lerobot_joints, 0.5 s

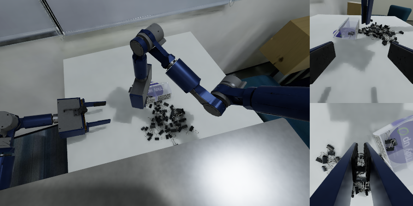R joints -46 106 58 -71 14 114 -25, 467 -48 85, 1 2 -100, 90 -43 0, 9. L joints -94 -86 98 -103 -70 81 69, 464 124 85, 11 -93 -35, -99 -12 0, 86. Torso joints 495. Base. Head -14 58. Camera 117 -14 655, 51 -13 -85, -24 -97 0
{"right_j1.pos": -45.9, "right_j2.pos": 105.7, "right_j3.pos": 57.7, "right_j4.pos": -71.0, "right_j5.pos": 13.9, "right_j6.pos": 113.9, "right_j7.pos": -25.0, "right_grip.pos": 10, "left_j1.pos": -93.8, "left_j2.pos": -86.0, "left_j3.pos": 98.2, "left_j4.pos": -103.3, "left_j5.pos": -70.0, "left_j6.pos": 81.2, "left_j7.pos": 68.9, "left_grip.pos": 100, "t1.pos": 494.8, "forward.pos": 0.0, "left.pos": 0.0, "turn_left.pos": 0.0, "pan.pos": -14.0, "tilt.pos": 58.0}

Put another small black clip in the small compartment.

{"right_j1.pos": -44.9, "right_j2.pos": 102.4, "right_j3.pos": 60.2, "right_j4.pos": -70.6, "right_j5.pos": 16.6, "right_j6.pos": 110.6, "right_j7.pos": -30.8, "right_grip.pos": 1, "left_j1.pos": -93.8, "left_j2.pos": -86.0, "left_j3.pos": 98.2, "left_j4.pos": -103.3, "left_j5.pos": -70.0, "left_j6.pos": 81.2, "left_j7.pos": 68.9, "left_grip.pos": 100, "t1.pos": 494.8, "forward.pos": 0.0, "left.pos": 0.0, "turn_left.pos": 0.0, "pan.pos": -14.0, "tilt.pos": 57.9}
